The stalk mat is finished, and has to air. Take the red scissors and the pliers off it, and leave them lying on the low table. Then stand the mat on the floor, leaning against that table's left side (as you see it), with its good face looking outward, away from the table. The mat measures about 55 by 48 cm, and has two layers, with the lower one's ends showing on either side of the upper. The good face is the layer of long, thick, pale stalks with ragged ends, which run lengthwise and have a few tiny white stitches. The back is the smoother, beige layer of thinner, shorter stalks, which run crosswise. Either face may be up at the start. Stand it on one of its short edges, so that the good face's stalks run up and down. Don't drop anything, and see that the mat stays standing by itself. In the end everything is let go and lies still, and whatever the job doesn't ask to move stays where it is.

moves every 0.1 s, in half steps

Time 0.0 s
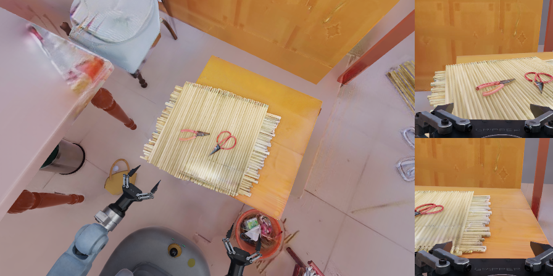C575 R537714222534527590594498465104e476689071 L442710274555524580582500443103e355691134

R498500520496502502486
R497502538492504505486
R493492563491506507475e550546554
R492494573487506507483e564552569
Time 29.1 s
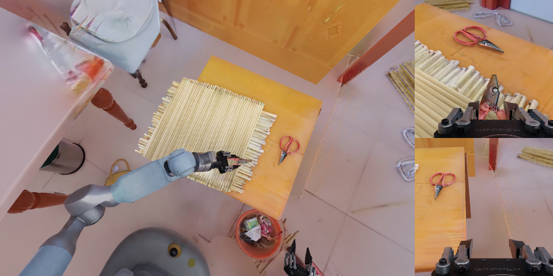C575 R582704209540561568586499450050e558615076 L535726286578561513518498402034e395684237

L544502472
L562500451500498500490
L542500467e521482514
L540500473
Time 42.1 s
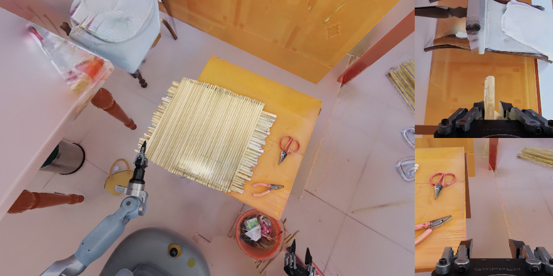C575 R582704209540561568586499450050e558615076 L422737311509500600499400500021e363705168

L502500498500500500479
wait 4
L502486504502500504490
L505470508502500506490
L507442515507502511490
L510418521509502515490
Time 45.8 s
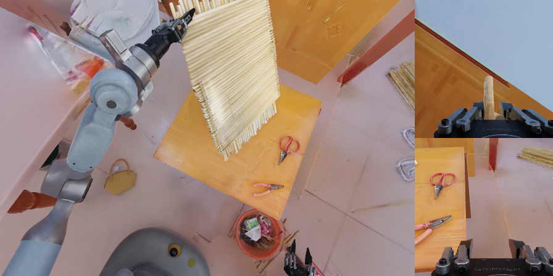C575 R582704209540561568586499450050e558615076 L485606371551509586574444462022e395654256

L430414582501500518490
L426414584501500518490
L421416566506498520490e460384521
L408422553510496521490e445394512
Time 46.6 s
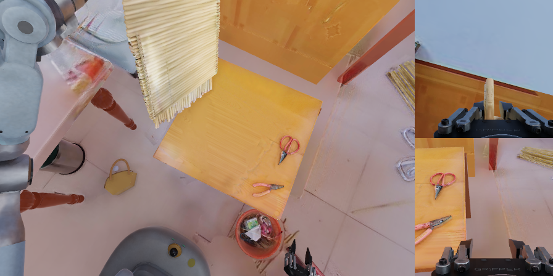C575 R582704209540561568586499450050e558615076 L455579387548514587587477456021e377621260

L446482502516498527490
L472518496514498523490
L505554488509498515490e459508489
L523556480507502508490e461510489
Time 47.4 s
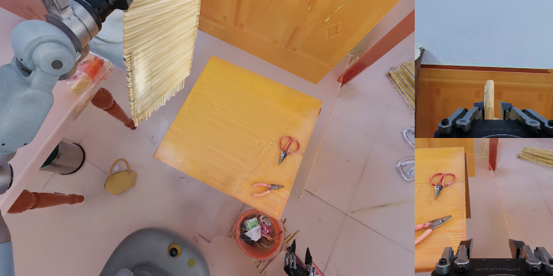C575 R582704209540561568586499450050e558615076 L454596384544514588589498455021e364622257

L513558485504498506490e475510492
L507538489
L505532492504500502490
L503540492506500502490
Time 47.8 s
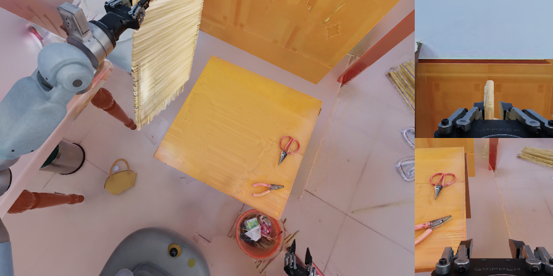C575 R582704209540561568586499450050e558615076 L457607381544514589590501455021e361624256

L502562494
L502540496
L502532494504500502490
L500538494506498502490
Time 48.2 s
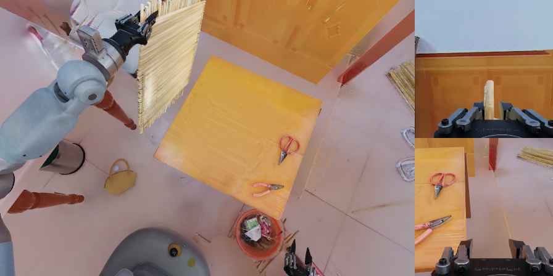C575 R582704209540561568586499450050e558615076 L458619380544514589589504455021e359629255

L500562494
L502542496
L502534496504500502490
L500538496506498502490
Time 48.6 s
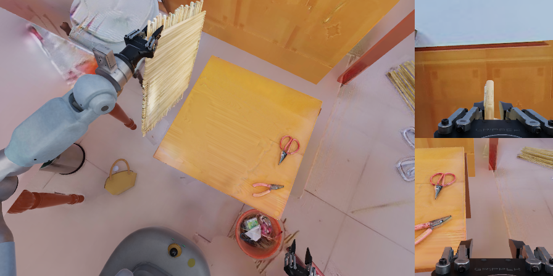C575 R582704209540561568586499450050e558615076 L460629379544514589589505455021e358632254

L500560494504498504490
L500540496
L498532498
L500538498506498502490
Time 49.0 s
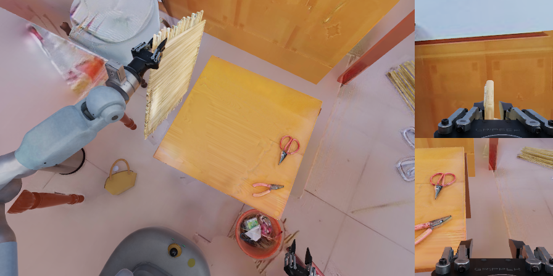C575 R582704209540561568586499450050e558615076 L461642377543514589589508456021e357636253

L504560496
L502542496
L506534496504500502490
L506538498506500502490
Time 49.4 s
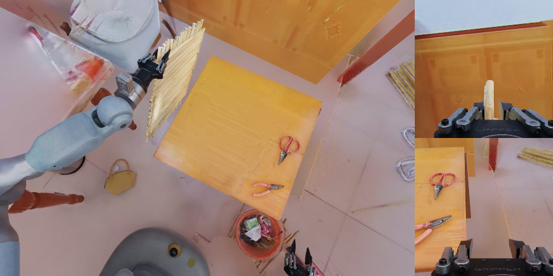C575 R582704209540561568586499450050e558615076 L462654376543514589589511456021e358640253

L508560495e510538495
L506540498502500502490e508532495
L506534498
L510534499506498502490
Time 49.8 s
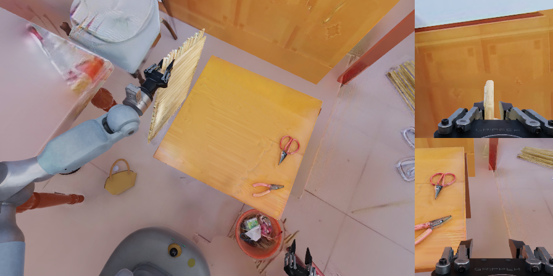C575 R582704209540561568586499450050e558615076 L463665375543514589589513455021e359646252

L516556495504498504490
L510540497
L508530499504498502490
L508526501506498502490
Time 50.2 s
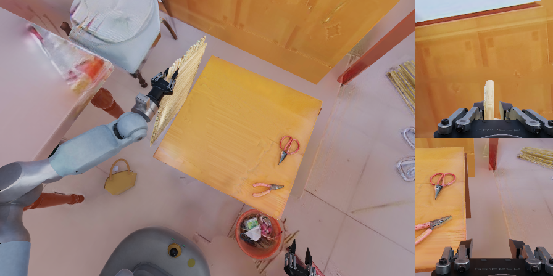C575 R582704209540561568586499450050e558615076 L467676373542514590588516456021e362650252

L512534499
L508530499502500502490
L504514504e512522495
L500502506e508518495
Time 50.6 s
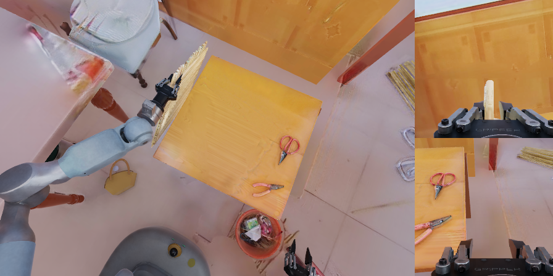C575 R582704209540561568586499450050e558615076 L469684372542515589588518456021e365654252

L502502504504498500490
L502498504
L500498504
L500500504
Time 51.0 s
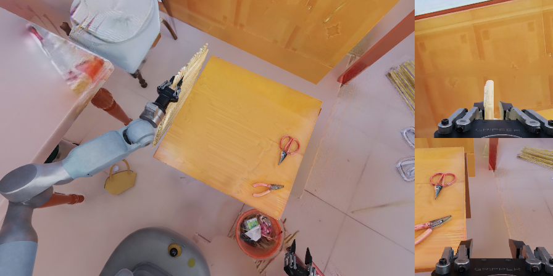C575 R582704209540561568586499450050e558615076 L470687371542515590588519456021e366656251

L502498504
L502498504
L500494504
L498490506
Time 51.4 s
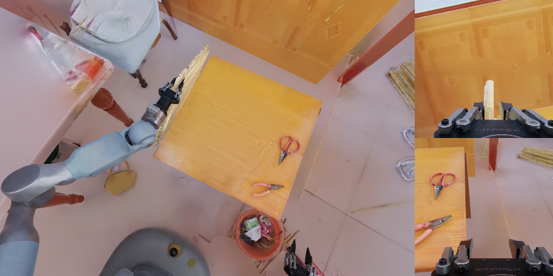C575 R582704209540561568586499450050e558615076 L470690371542515590588519456021e367657251

L496484506
L498482506
L498482506
L498482506
L498484506
L498482506
L498486506
L498486504
L498486504
L498486504
L498486504
L498486504
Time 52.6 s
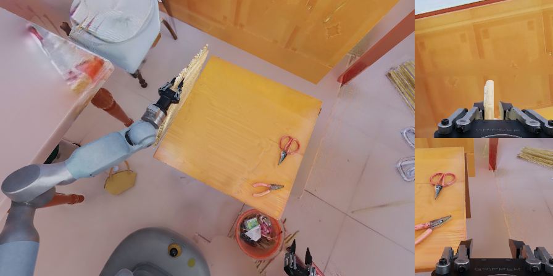C575 R582704209540561568586499450050e558615076 L470689371542514590588519456021e367657251

L498488504
L498490504
L498494504
L498498502
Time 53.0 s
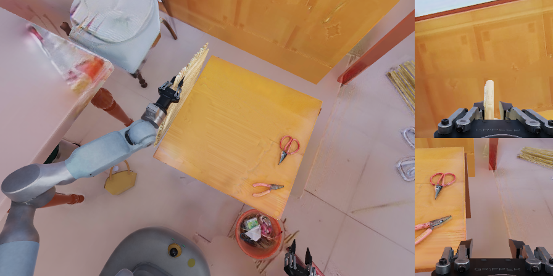C575 R582704209540561568586499450050e558615076 L470688371542513590588519456021e367657251

hold
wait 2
Le501526488
Le504554476
L500506498e512568469
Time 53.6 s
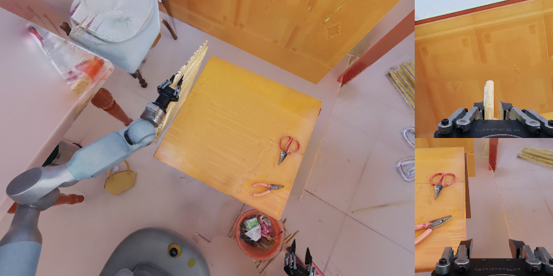C575 R582704209540561568586499450050e558615076 L470687372541512590588520457021e368663248

L502512496e515568467
L500510498e521566464
L500506498e525562464
L500508498e529560464
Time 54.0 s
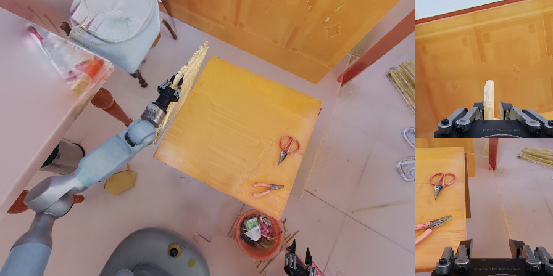C575 R582704209540561568586499450050e558615076 L470687372541513590588520457021e372675242

L502508496e535558463
L502508496e539554463
L500508496e543550462
L500506496e547546462
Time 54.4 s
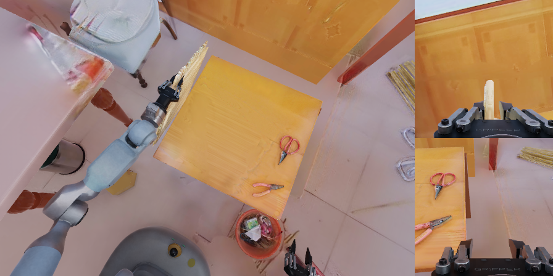C575 R582704209540561568586499450050e558615076 L470687372541513590588520457021e380685235

L502506496e551542462
L504504496e549536466
L504504496
L502504496
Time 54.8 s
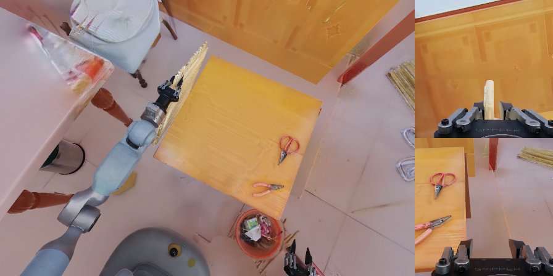C575 R582704209540561568586499450050e558615076 L469687372541513590588519457021e388691230

L504504496
L508502495
L508502495
L508502495
L508502495
L508502495
L508500495
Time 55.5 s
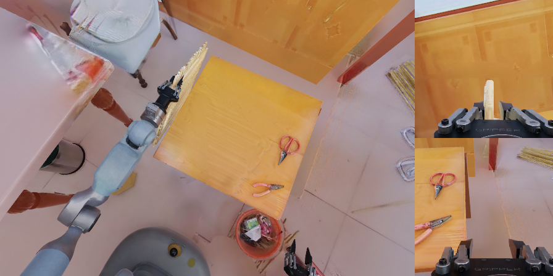C575 R582704209540561568586499450050e558615076 L470688372541513590588519457021e388691229

L506500496
L504500498
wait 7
L507504508
L514508519
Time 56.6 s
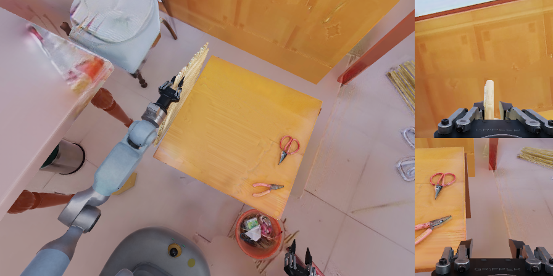C575 R582704209540561568586499450050e558615076 L471689373542513590588519456021e388691229

L515520511502500502490
L508530497
L490536469
L474534446
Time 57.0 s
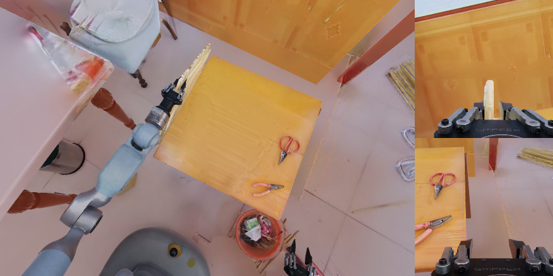C575 R582704209540561568586499450050e558615076 L472692370542511590588520457021e388693227

L468528444498500502490
L464532445
L459534439498500502490
L457538437
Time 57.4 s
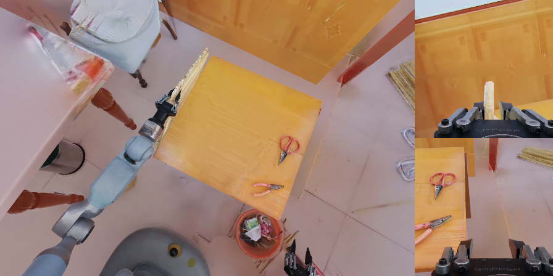C575 R582704209540561568586499450050e558615076 L466694358543510590588520456021e379698218

L457540437
L457542437498498502490
L459544437
L459548437
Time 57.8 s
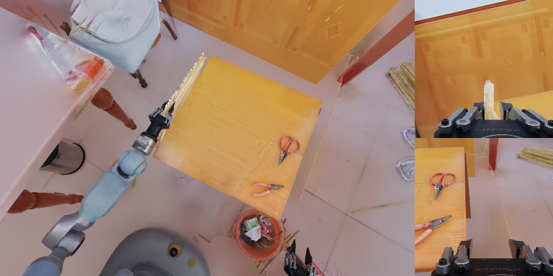C575 R582704209540561568586499450050e558615076 L461698347542509590588520457021e371701209

L457550437498500504490
L457550439
L457554439
L457554439
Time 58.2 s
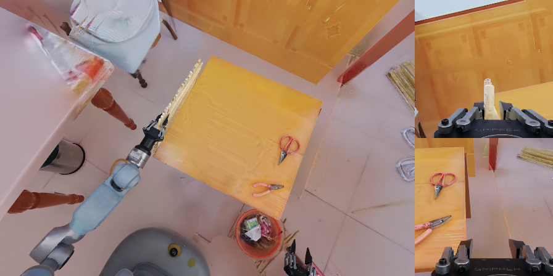C575 R582704209540561568586499450050e558615076 L453703334543507590588521456021e362702196

L457556441
L457558441498500504490
L459560441
L457562443
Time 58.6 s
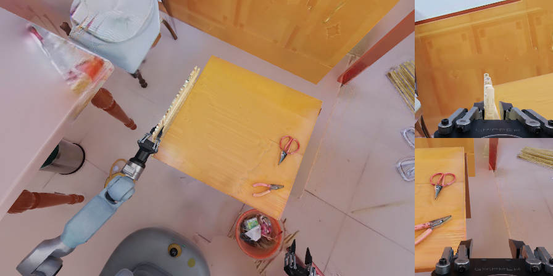C575 R582704209540561568586499450050e558615076 L447710322544506590587521456021e354701186

L458564445
L457566443496498504490
L457566443
L458568445496500504490
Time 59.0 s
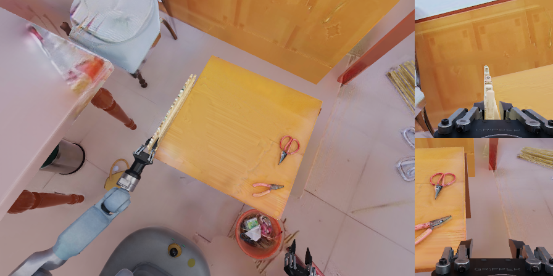C575 R582704209540561568586499450050e558615076 L441717313543505590587522457021e349699177

L460566449
L464562455
L473550468
L476546474496498504490
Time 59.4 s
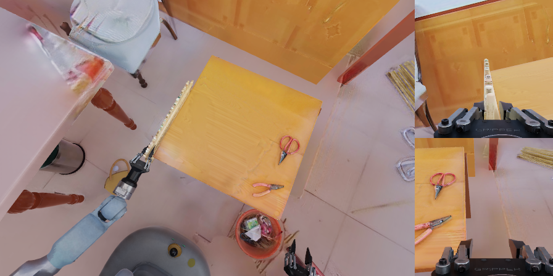C575 R582704209540561568586499450050e558615076 L436724305544505590587522456021e345696170

L478544476
L478544478
L480540481
L483538483
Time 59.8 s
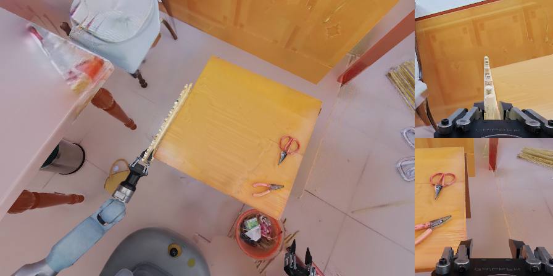C575 R582704209540561568586499450050e558615076 L434727301544505590587522457021e344695168

L485536485
L485534487
L485534487
L485534485
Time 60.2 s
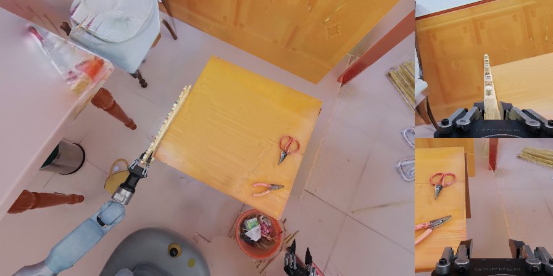C575 R582704209540561568586499450050e558615076 L432729299543505590587523457021e343695167

L485532487496500504490
L487528491
L490526495
L492524497
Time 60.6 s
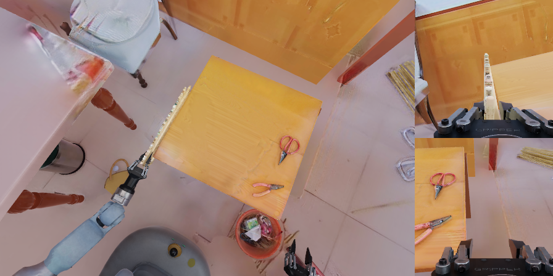C575 R582704209540561568586499450050e558615076 L432730298544504590587523457021e343694166

L492522497
L492522497
L492522497
L492522497
L492522497
L492522497
L494518496
L494516496
L494516496
L494516496
L494516498
L494516498
L496516498
L496516498
L496514498
L496514498
L496516498
L496514498
L496514498498498502517
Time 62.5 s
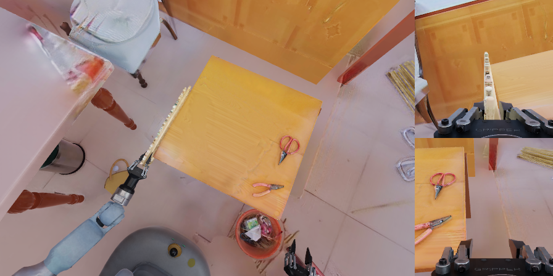C575 R582704209540561568586499450050e558615076 L431731298544505590587523456022e343694166

L496514498498498502517
L496512498498498500515
L504492500502500498505
L504490500
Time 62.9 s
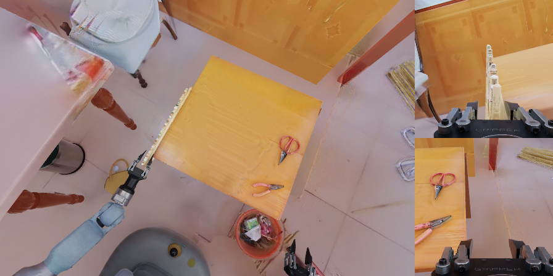C575 R582704209540561568586499450050e558615076 L430735298543508590587524457037e343694165

L504490500
L504488502
L499480486502500498513
L496470472502500498513
L488462453502502498514
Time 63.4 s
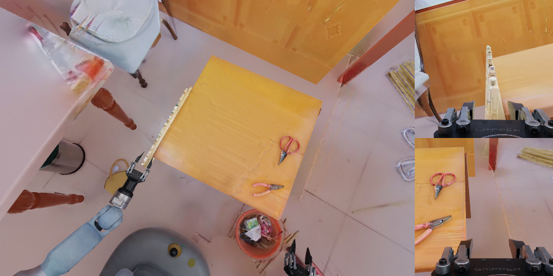C575 R582704209540561568586499450050e558615076 L429733295543508590587524457047e341693164

L483454443504502498508
L489466459
L491472461
L485472459
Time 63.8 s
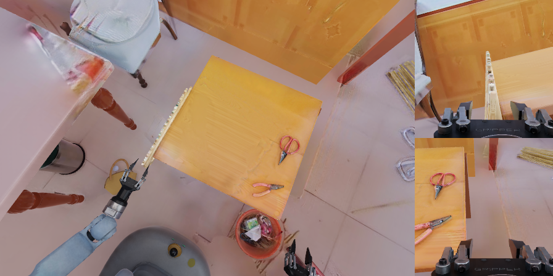C575 R582704209540561568586499450050e558615076 L426728285543507590587524456054e335686156

L484476455
L489476465
L494480478
L497480484
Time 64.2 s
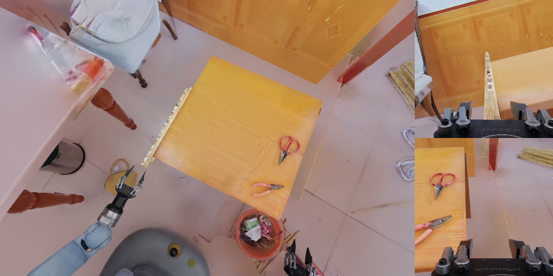C575 R582704209540561568586499450050e558615076 L423727278543508590587524456054e332682151

L495480486
L497482486
L497482488
L497482488
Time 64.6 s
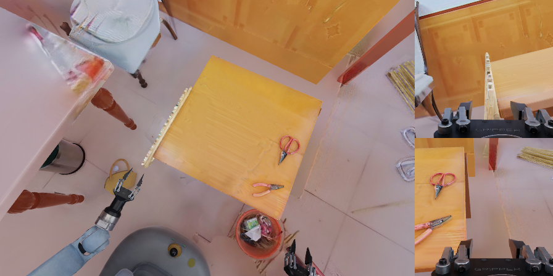C575 R582704209540561568586499450050e558615076 L422726275543508590587524456054e331679149

L497482488
L499484488
L502484494
L502486500
